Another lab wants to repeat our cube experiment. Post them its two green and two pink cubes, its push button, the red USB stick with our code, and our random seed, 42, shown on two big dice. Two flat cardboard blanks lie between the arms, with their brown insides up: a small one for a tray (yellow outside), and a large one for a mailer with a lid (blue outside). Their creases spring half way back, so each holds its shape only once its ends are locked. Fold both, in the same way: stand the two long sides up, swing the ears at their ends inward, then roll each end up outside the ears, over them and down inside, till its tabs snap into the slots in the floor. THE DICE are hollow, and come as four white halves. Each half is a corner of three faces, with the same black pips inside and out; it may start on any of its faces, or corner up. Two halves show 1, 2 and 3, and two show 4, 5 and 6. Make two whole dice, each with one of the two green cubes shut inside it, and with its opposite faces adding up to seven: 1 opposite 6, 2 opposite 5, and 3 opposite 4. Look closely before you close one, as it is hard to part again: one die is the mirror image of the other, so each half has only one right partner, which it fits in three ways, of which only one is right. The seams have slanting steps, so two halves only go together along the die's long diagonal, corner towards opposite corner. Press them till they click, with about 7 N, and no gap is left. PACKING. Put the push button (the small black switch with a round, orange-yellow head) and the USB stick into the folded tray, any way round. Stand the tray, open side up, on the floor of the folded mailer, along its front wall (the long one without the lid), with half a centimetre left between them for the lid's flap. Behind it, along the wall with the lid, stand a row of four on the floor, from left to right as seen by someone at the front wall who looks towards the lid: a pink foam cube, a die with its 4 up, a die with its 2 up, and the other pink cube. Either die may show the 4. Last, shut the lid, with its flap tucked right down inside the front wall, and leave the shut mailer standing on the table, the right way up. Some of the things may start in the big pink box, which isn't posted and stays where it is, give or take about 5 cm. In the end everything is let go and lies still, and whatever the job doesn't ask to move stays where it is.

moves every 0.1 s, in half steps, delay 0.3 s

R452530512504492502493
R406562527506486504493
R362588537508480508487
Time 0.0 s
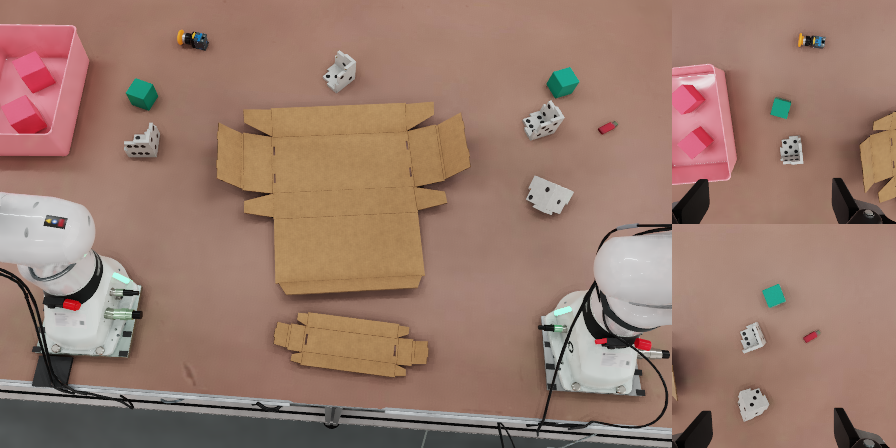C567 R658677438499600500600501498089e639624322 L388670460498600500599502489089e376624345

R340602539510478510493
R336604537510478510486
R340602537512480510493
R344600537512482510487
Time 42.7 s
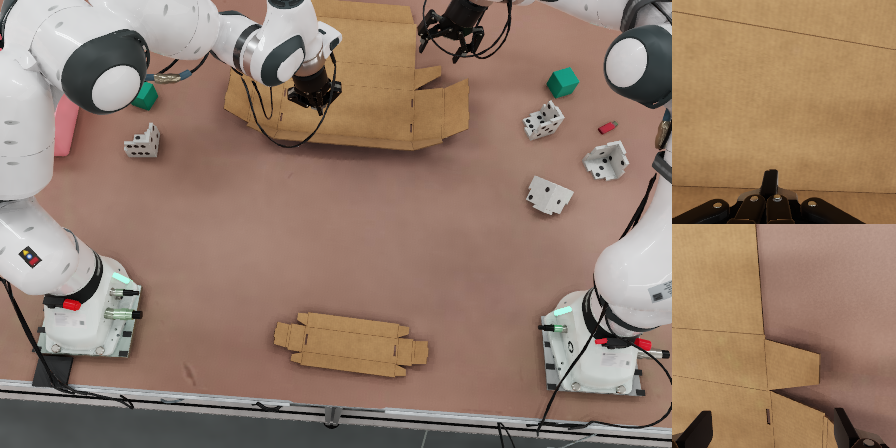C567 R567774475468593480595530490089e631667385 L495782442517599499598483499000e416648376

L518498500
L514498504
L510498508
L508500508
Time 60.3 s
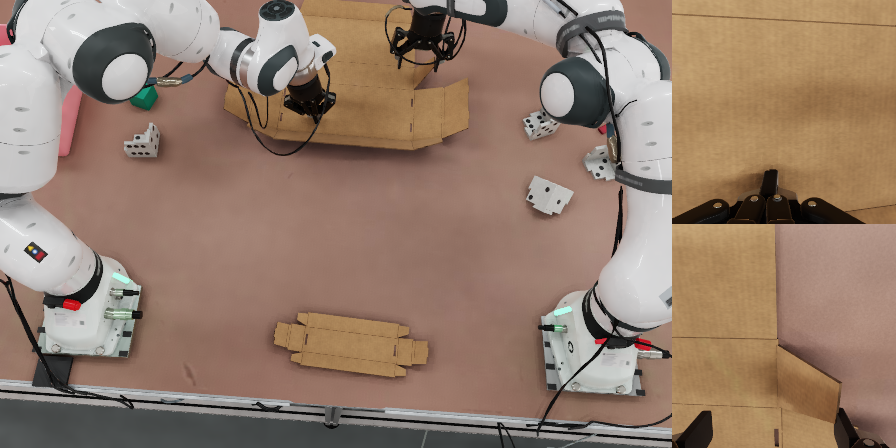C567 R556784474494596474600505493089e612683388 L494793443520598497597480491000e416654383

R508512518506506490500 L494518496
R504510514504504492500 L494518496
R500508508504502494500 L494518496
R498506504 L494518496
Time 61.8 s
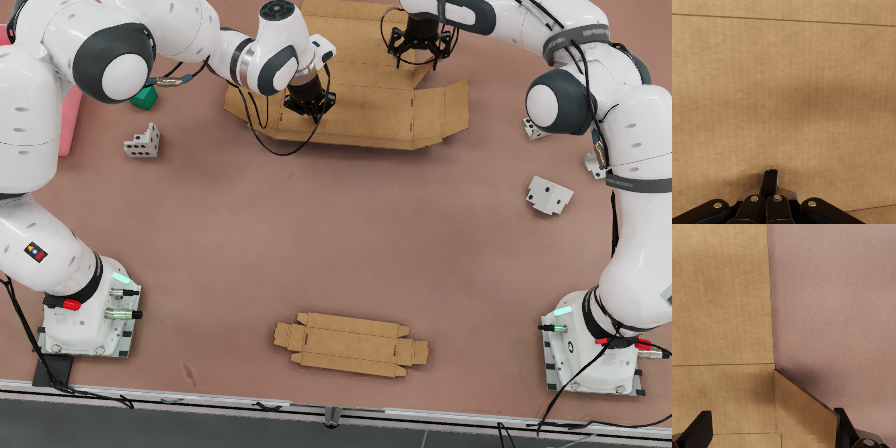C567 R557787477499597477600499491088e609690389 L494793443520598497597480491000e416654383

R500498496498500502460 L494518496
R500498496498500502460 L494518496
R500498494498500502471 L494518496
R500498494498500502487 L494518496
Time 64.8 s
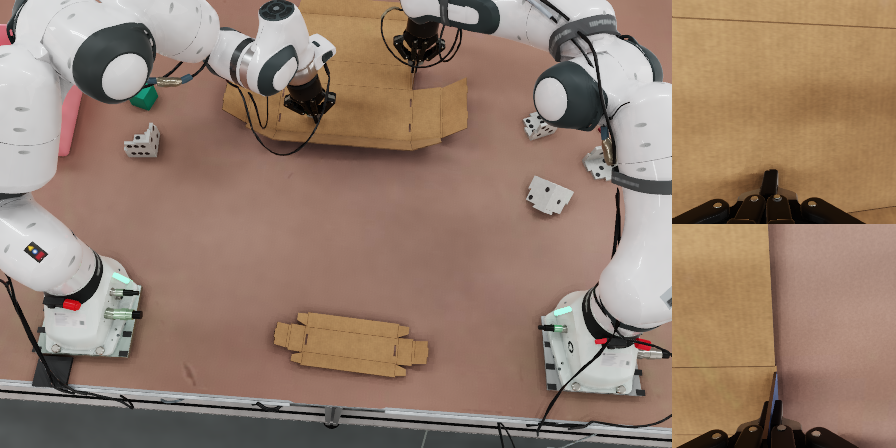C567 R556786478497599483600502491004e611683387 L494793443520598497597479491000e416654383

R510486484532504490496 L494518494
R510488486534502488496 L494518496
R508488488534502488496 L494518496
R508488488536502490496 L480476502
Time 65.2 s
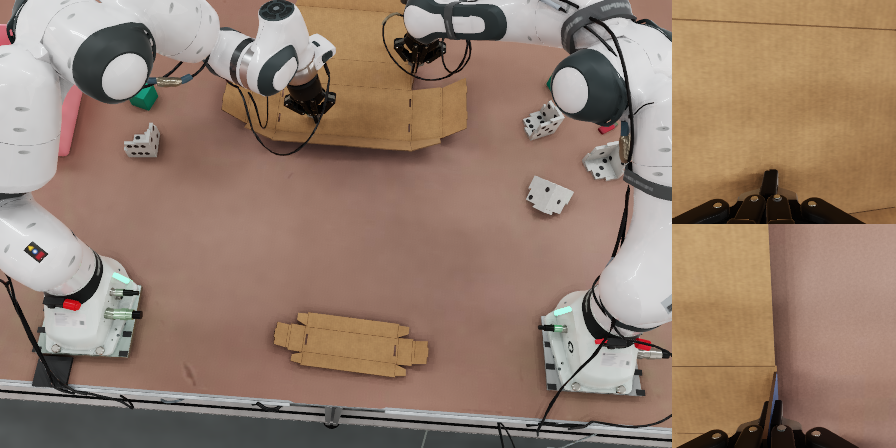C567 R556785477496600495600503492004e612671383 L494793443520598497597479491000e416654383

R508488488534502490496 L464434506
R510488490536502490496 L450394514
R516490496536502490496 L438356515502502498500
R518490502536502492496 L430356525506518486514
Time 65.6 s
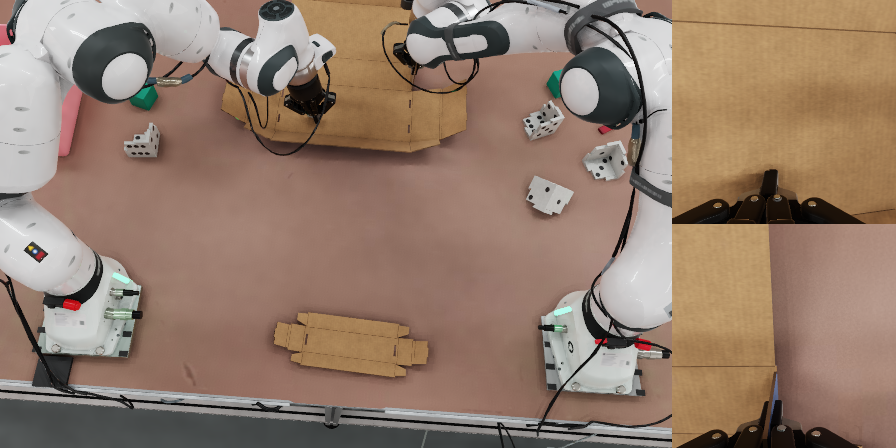C567 R555784474499599511600502491004e611662377 L494793444521598497597479491000e415653383

R518490502536502492496 L422374531510532476509
R518490502536500492496 L420420539514548466519
R516492500536500492496 L422458549518556462507
R514492500536500494496 L432486555522562458519
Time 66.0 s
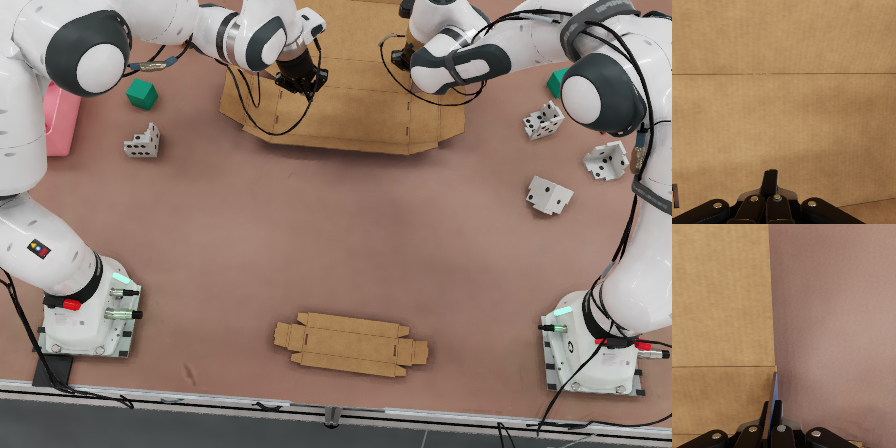C567 R554783472500597523600502491004e608657372 L490780450523597498597477489000e409648380

R514492500534500494496 L443498560524562456513
R512494500534500494496 L455506564524562454520
R510494500534498494496 L465510568522564454511
R506496498534498494496 L473508574522564452520
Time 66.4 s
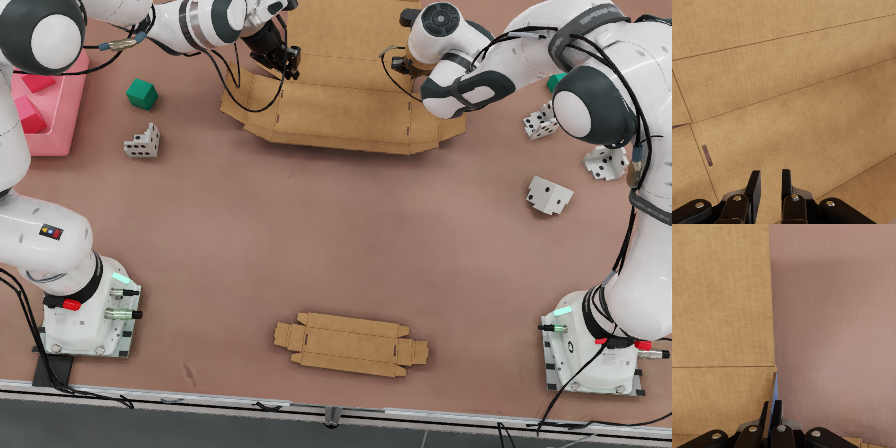C567 R555782470503592538600501490004e603653367 L480770458542591496583460462019e396643383

R500496500534496494496 L479504580520564450511
R492498502534494494496 L481504584520564448520
R488500506534494494496 L481506584520564446512
R484502508534492494496 L479510586522566448521
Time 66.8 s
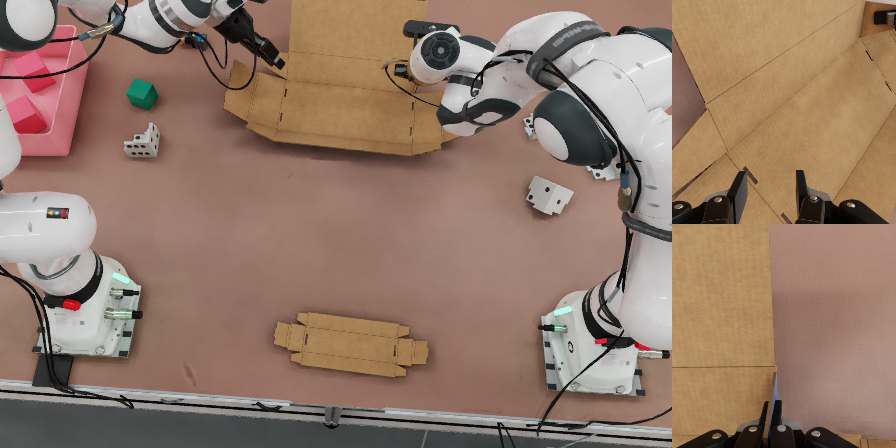C567 R557781468506585553599501488004e594653358 L470771469561578488551449431044e381651394

R482500510536492494496 L477516586522566450511
R480500512536490492496 L489516564516546466510
R478500510538490492496 L500518542510526480500
R478500510538490490496 L510514518506514494500
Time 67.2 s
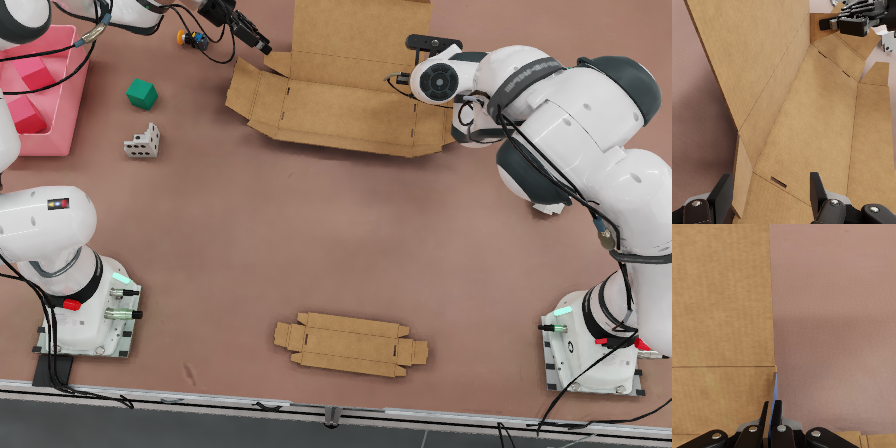C567 R558781465508577563599501486004e580658346 L465770481574561472511448415065e371666405

R478502510538490490496 L514504500504510500500
R478502512530490492496 L510498492504510504500
R478502512520490492496 L506498490502508506500
R478502512512490494496 L504502492502506506500
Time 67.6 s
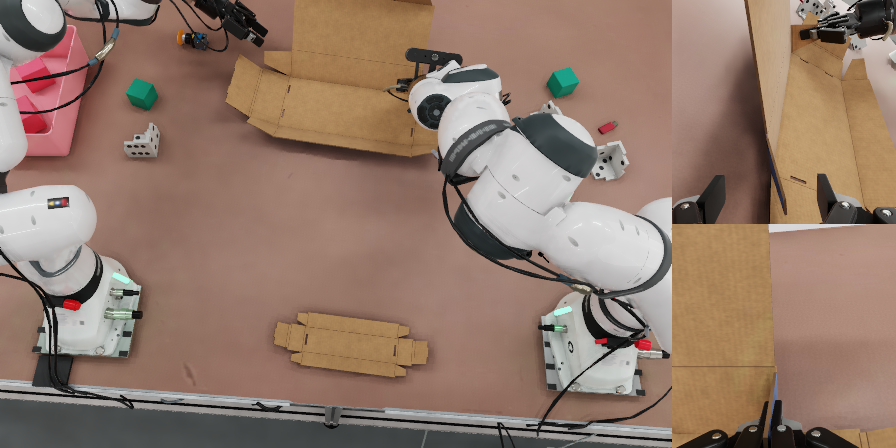C567 R559780464509569572599502486004e567670334 L463772488578552466494452413070e369681412

R478502512506490496496 L500504494500504506500
R478502510504490496496 L498504496
R478502510504490496496 L496502498
R478502510504490496496 L494502500
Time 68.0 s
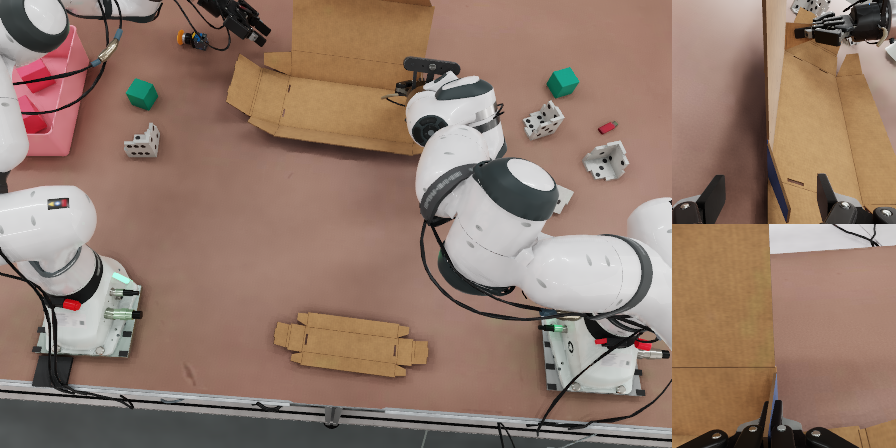C567 R559780464510560579599501486004e560683325 L464772488577553464491453412070e370682412

R478502508504492496496 L494502500
R482502506504494496496 L496502500
R486502502
R492502498
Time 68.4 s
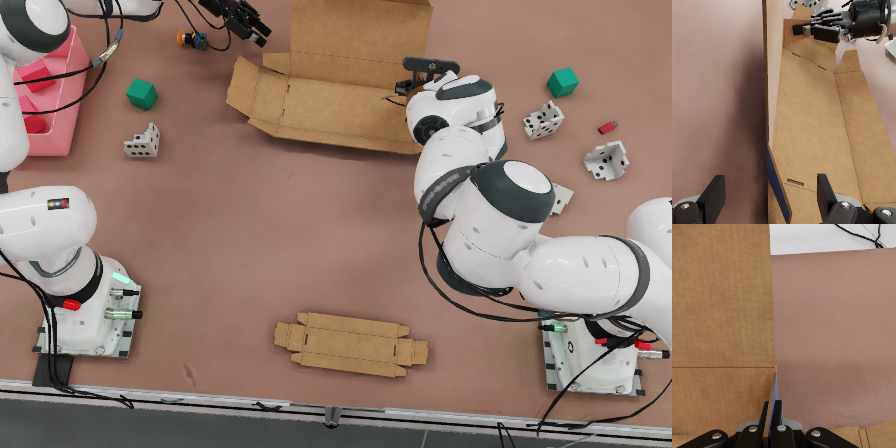C567 R558780465509560580599501488004e559685325 L465772487576554463491453412070e370682412

R494502494
R494502494
R496502494
R496502494
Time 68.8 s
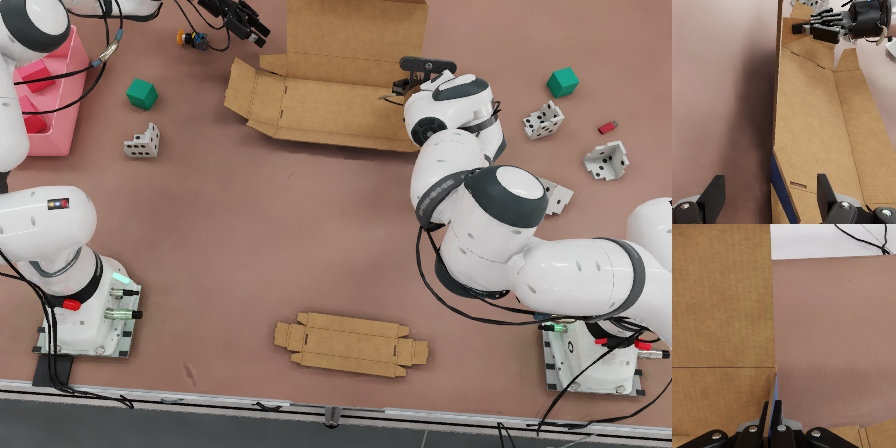C567 R556780466508558581600500490004e559688324 L464772487575554463492453412070e370682412

R496502494
R496502494
R496502494
R496502494 L524512490506502498487
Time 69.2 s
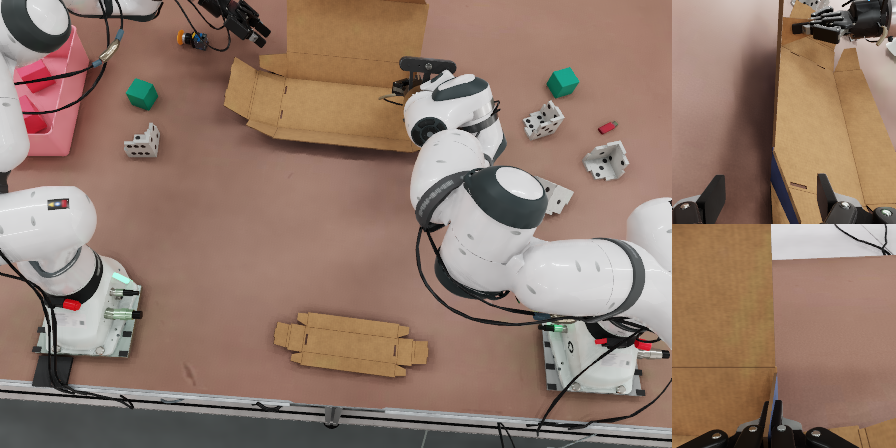C567 R556780466508558581600500490004e559688324 L464772487575555463492453412070e370682412

R496502494 L550526482512504498487
R498502496 L564534477516504498487
R500502496 L570544471516504498492
L562542471512502496493
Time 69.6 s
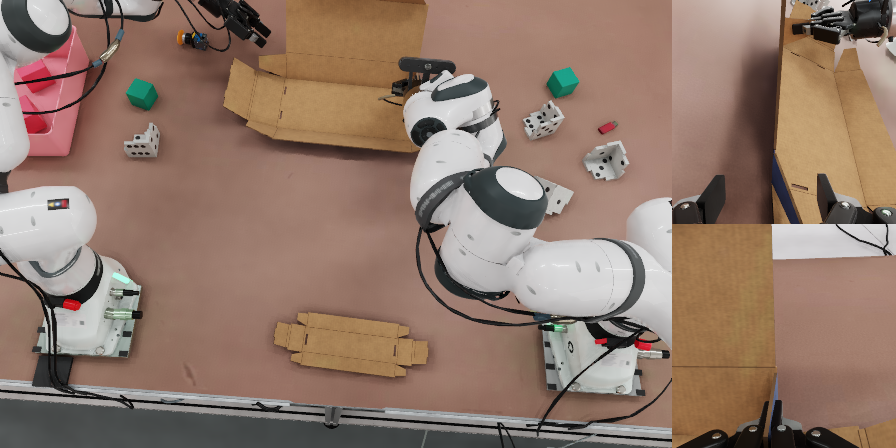C567 R556780466508558581600499491004e559688324 L464772487575555463491453412070e371682412

L548538476508502496493
L530528484506500494500
L524526490504500494494
L522524492504498492494
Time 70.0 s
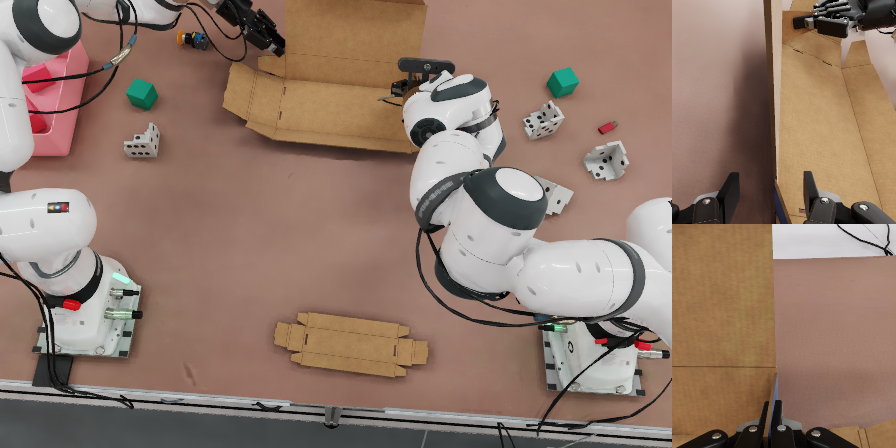C567 R556780466508558581600499491004e559688324 L475777484574558465490458410050e375682412

L524524492504498492494
L528524492504498492500
L528522492502498492500
L530520492502498492500
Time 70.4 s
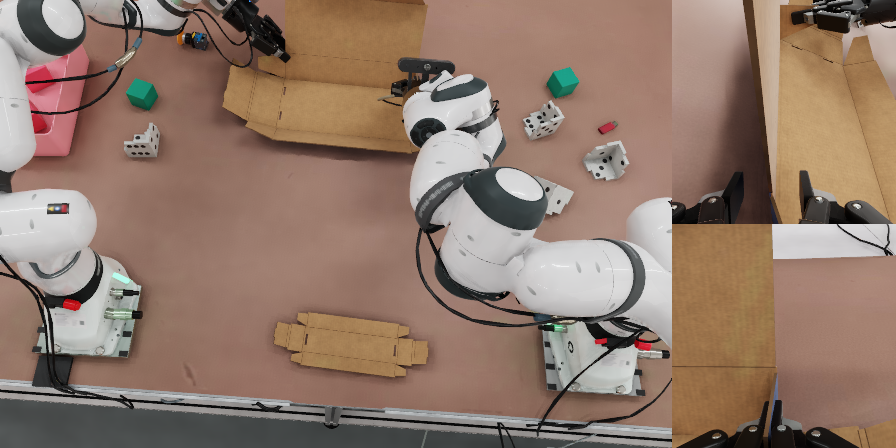C567 R556780466508558581600499491004e559688324 L477779482573558465490458410045e377682412

L528520494502498492500
L526518496502498492500
L520514498502498492500
L516510500502498492500
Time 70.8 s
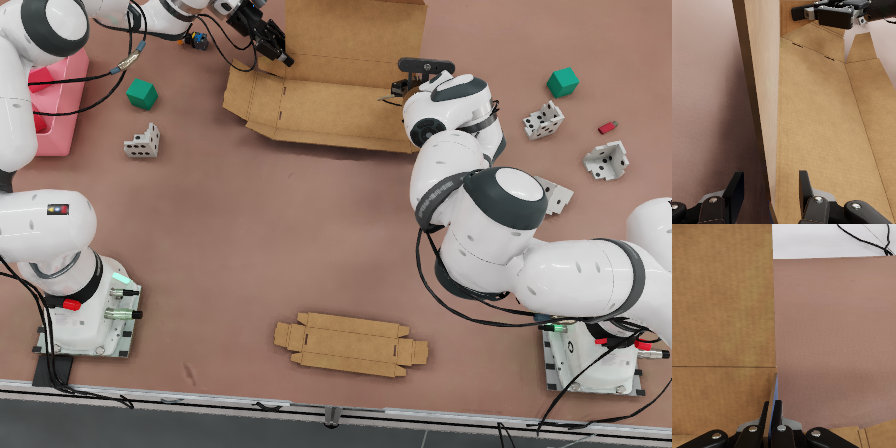C567 R556780466508558581600499491004e559688324 L480782480573559465489459410044e378683413

L514508502502496492500
L514508504502496492500
L514506504502496492500
L512506500502498492500
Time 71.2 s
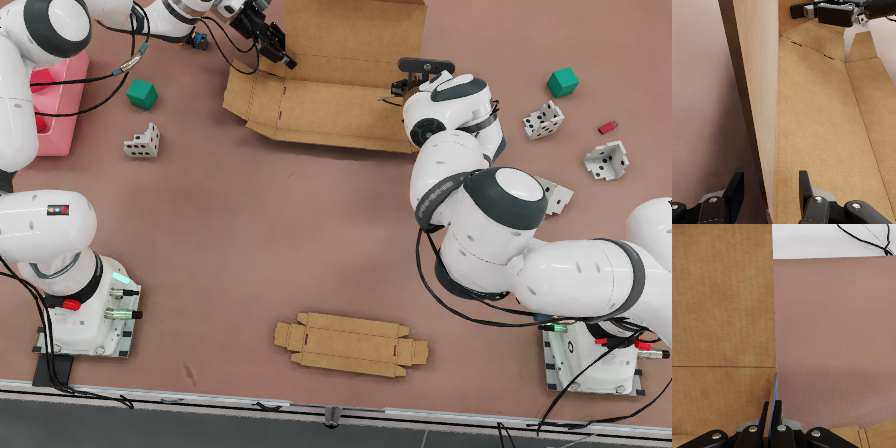C567 R556780466508558581600499491004e559688324 L481783480573559464489458410044e379684413

L508502500502498492500
L504498500
L500494500
L496494498
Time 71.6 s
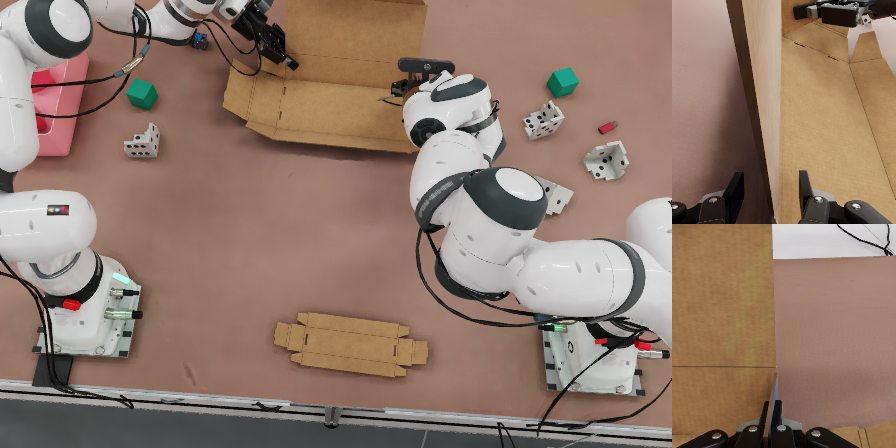C567 R556780466508558581600499491004e559688324 L482784480574558466489460409044e379685413

L498494498
L498496496
L500498496
hold
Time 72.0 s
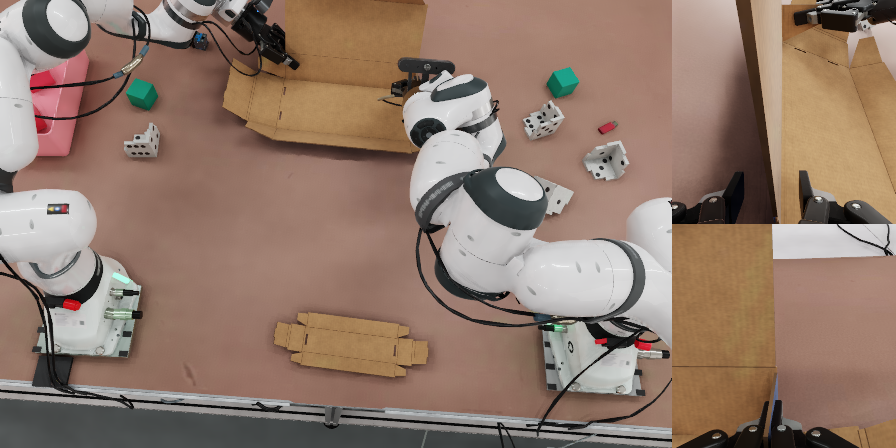C567 R556780466508558581600499491004e559688324 L483784480576556466489460409044e377686413

hold
L498498498500500502460
L498498500500500502460
L498498500500502502460
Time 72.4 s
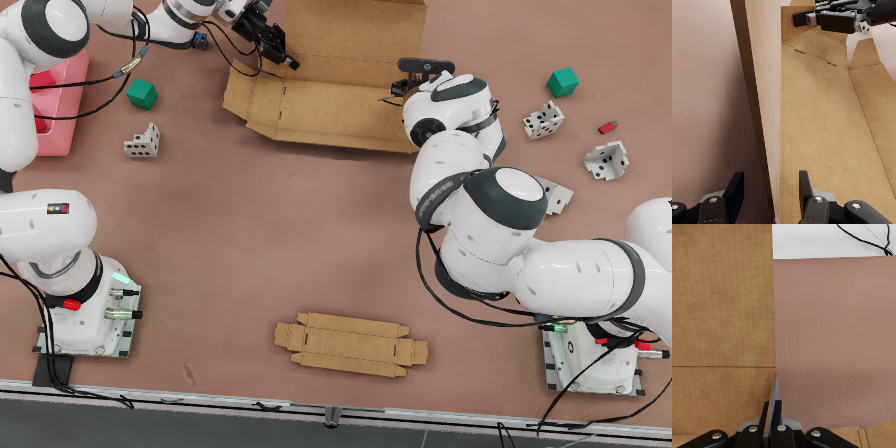C567 R556780466508558581600499491004e559688324 L483784480576556466489460409044e377686413

L498498500500502502471
L498498500500502502486
hold
hold
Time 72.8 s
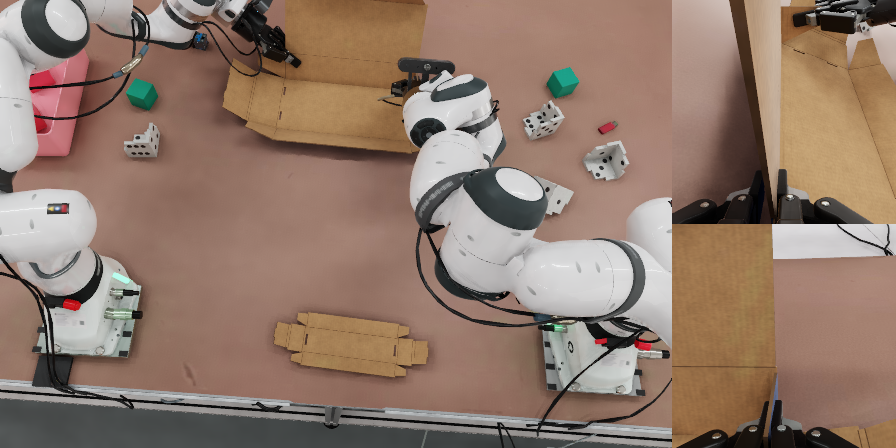C567 R556780466508558581600499491004e559688324 L483784480576556466489460409014e377686413

hold
hold
hold
hold
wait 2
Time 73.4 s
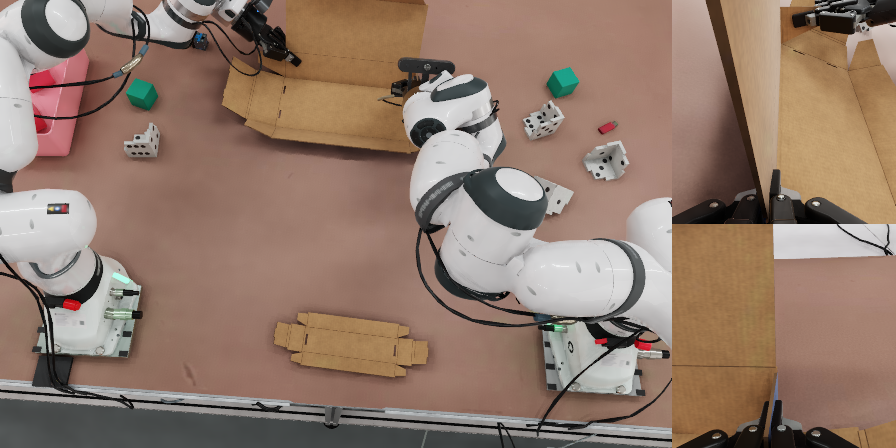C567 R556780466508558581600499491004e559688324 L483784480576556466489460409004e377686413

hold
R504502500
R504502500
R504502500
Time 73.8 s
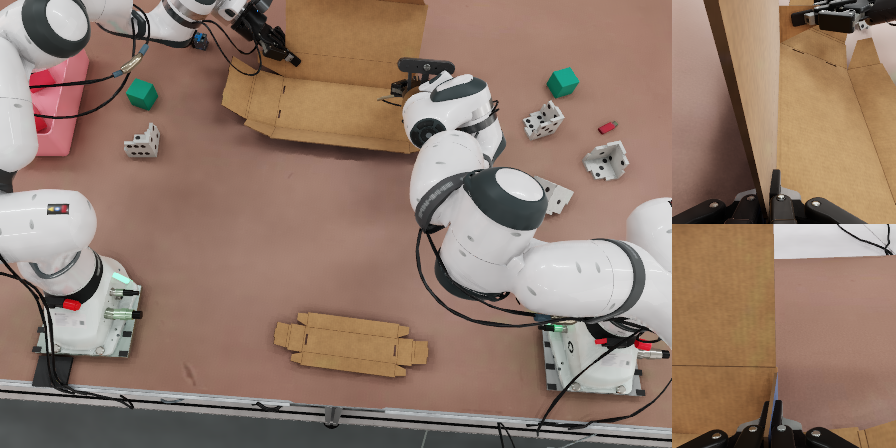C567 R555780465508558581600499491004e559688324 L483783480575556466488460409004e378685413

R504502500
R504502500
R504502500
R504502500
R504502500
R504502500
R504502500
R504502500
R504502500
R504502500
R504502500
R504502500
R504502500
R504502500
R504502500
R504502500
R504502500498500500532
R504502500498500500532
R504502500498500500532
R504494504500502502518
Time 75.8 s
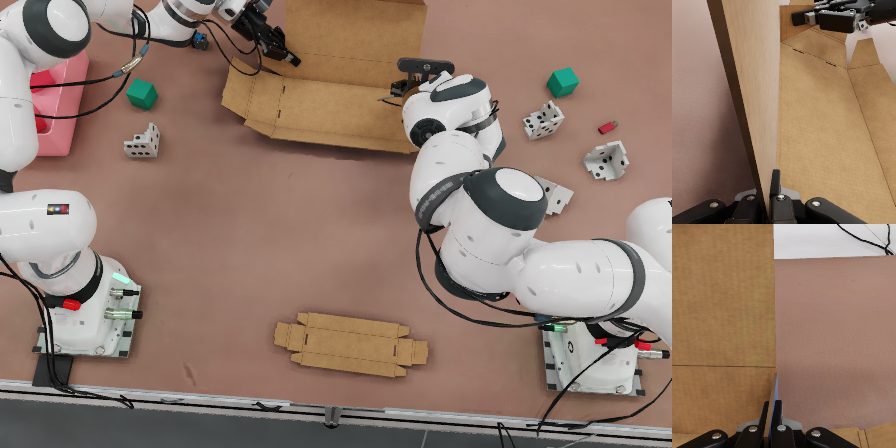C567 R555780465508558581600499491004e559688324 L483784480575556466489460409004e378686413

R506490508500502502505
R506488508
R506488508
R502488506
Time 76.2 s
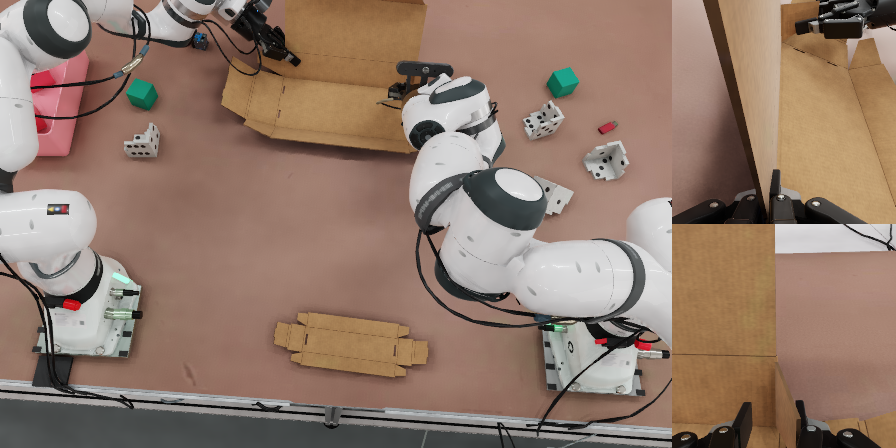C567 R555782464508559580600499492036e558688324 L482784480575556466489460409004e378686413

R500490504
R496494500
R494496498
R494498498
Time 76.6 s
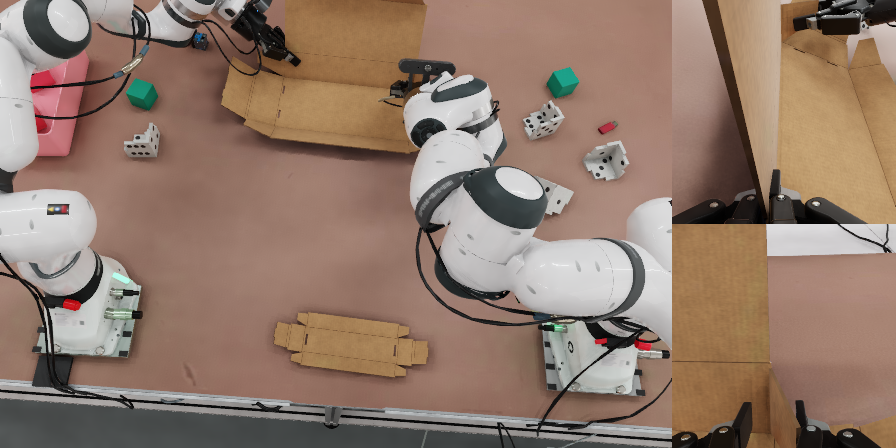C567 R556782465508559581600499491036e559688324 L482784480575556466489460409004e378686413

R494498498
R496500498
hold
hold
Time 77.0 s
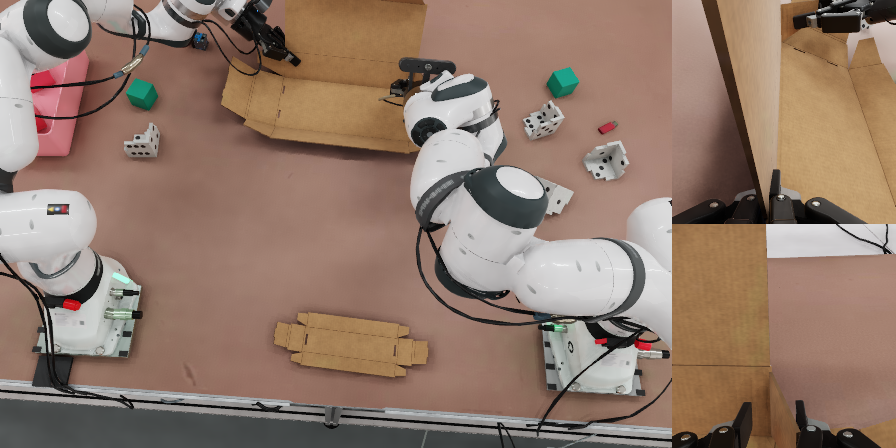C567 R556781466508558581600499491036e559688324 L482784480575556466489460409004e378686413

R502504498
R502504498
R502504498
R502504498
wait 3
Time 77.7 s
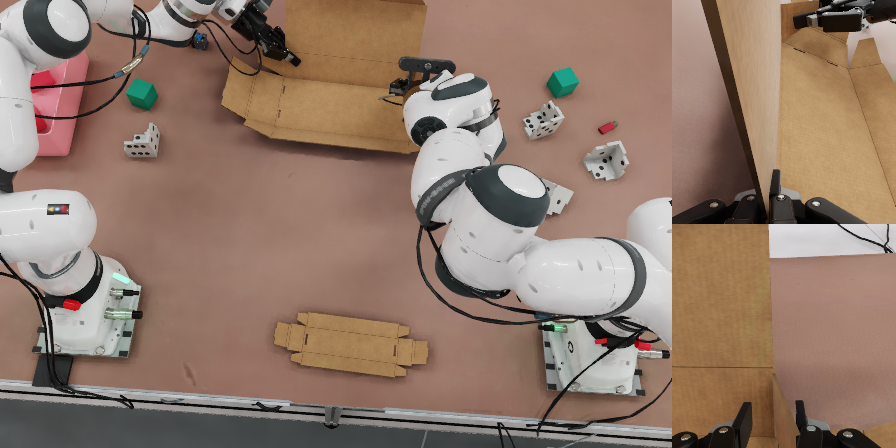C567 R556780465508559581600500490036e559687324 L483784480575556466489460409004e378686413

R502472462
R505446424
R511430394492490494500
R519422372484480488500
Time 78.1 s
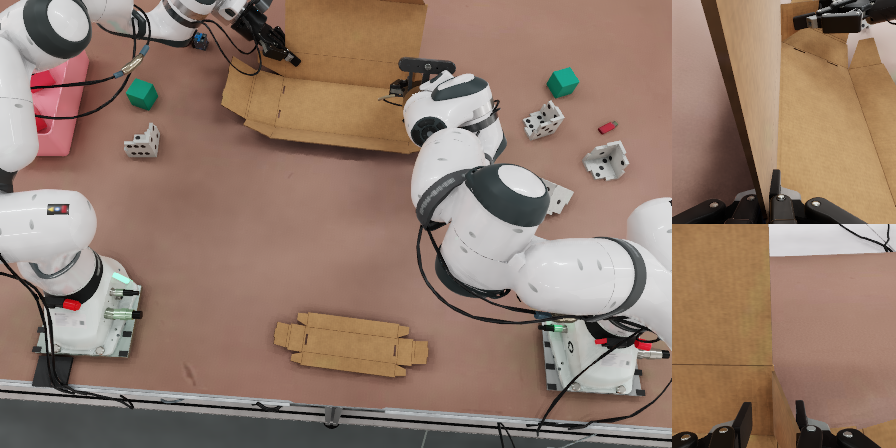C567 R556781465508559580600499491036e559687324 L483784480575556466489460409004e378686413

R527434376474466480491 L498494498
R533450390464460478491 L498488498
R533462408460454476486 L498486492516498498496
R529464420456452476494 L496486486532498498496
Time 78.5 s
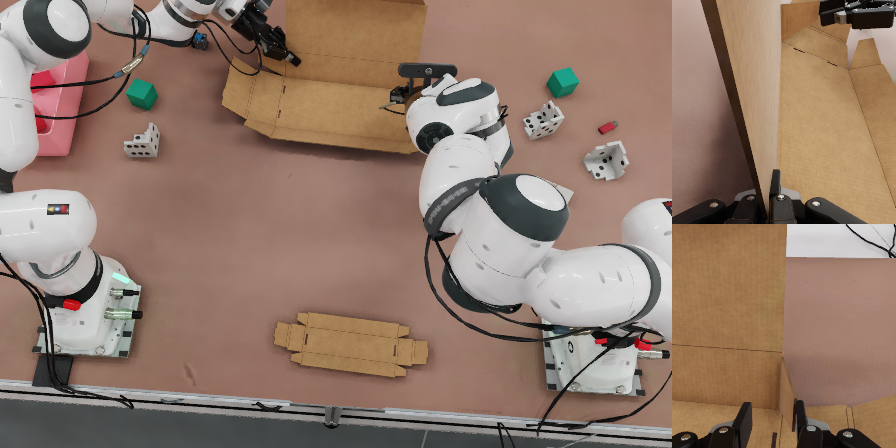C567 R554773454504561579600495499036e562677317 L483784480575556466489460409004e378686413

R525472430458456480489e735280628 L492486476546500496496
R514464450468466488494e729318614 L484486470534500498496
R504460452470466492495e735352598 L476486464534500500496
R504454458478472494500 L472488470522500500496
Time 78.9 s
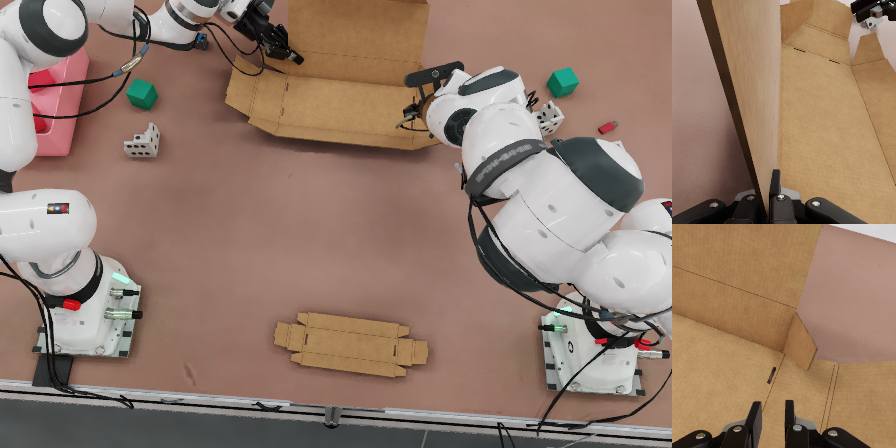C567 R558770441499573568596483520021e571658318 L484784481576557470489466407004e377685413

R516470452476474490495 L474488470530500500496
R522490452478480486495 L474490474520500500496
R526508444474478482495 L476490472530500500496
R528520446476482482500 L476492476520498500496
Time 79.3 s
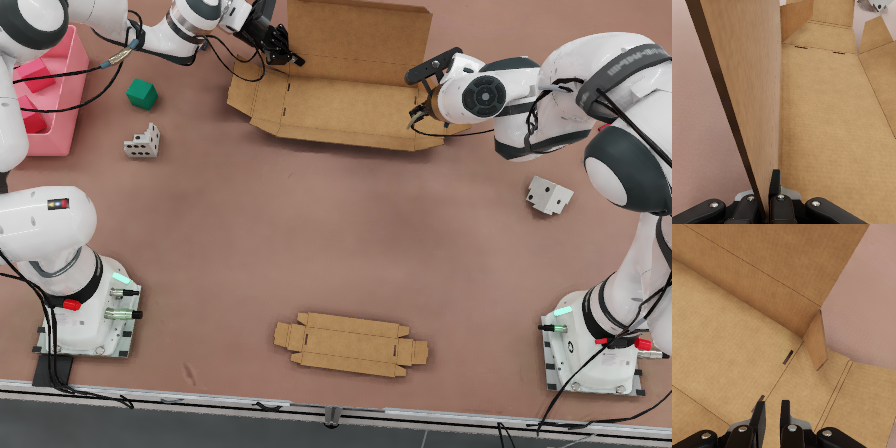C567 R558764436491584554588481543015e603635335 L485782479578560482488487402004e372678411

R531522440472476478494 L478496478514498502496
R532526448476482482494 L478496482
R533524436470474478495 L480498486
R541536422466470476495 L480500488
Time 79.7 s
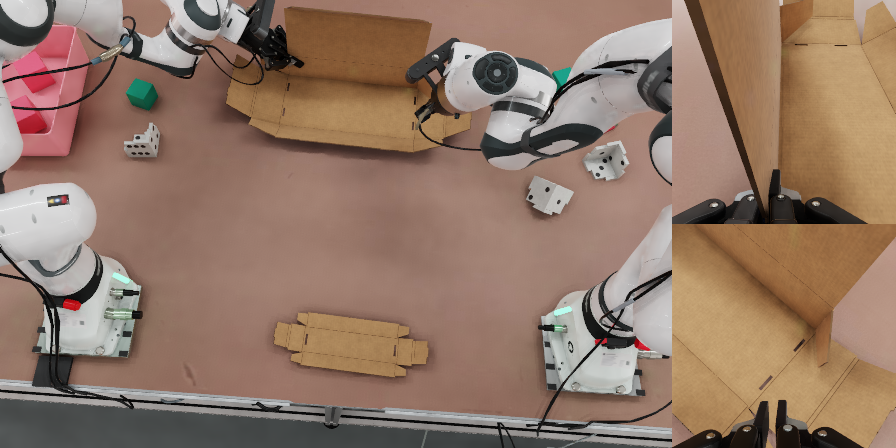C567 R559760431490589545580480557010e617629335 L485782478579561490488501401004e369676410

R549548408464466474495 L480504488500498506496
R561582403472478480500 L480506488498498506496
R569614403480490488500 L480510488498500508496
R559602426486500492500 L480512488500500508496
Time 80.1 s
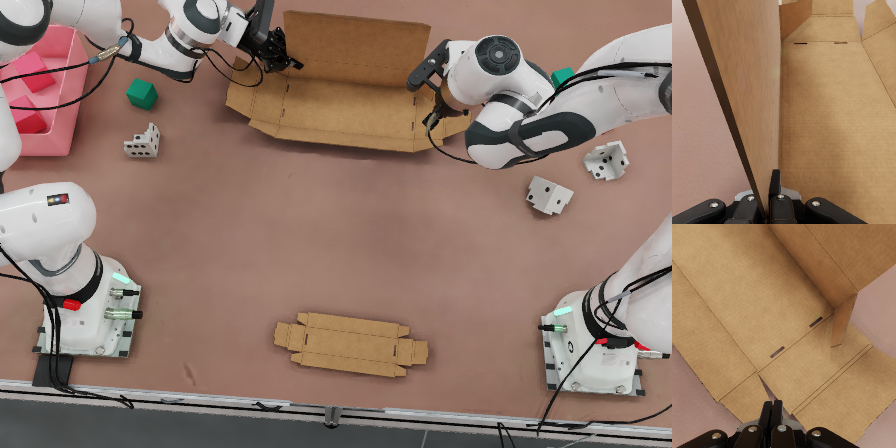C567 R561760424493595532566481572002e622628333 L484782477579561492488502401004e368676410

R544580450490506496500 L480516488500500510496
R528554476494508496500 L482514490500498510496
R516540492496508496500 L482514490500498510496
R514536496496508496500 L482514490500500510496
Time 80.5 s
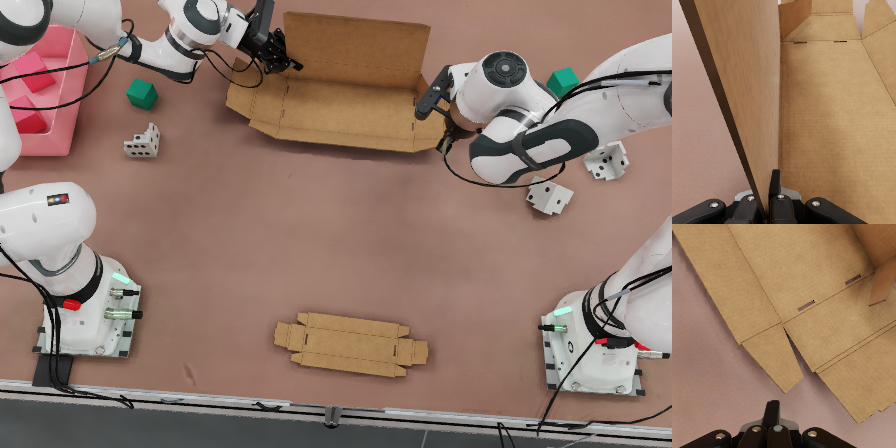C567 R568769413495597523557484581000e623627332 L484783476579561492488502401004e368676410

R514538494496508496500 L482514490500500510496
R514536496496508496500 L480514490500500510496
R510530498496508496500 L480514490498498508496
R504520500498506498500 L482514490498498508496
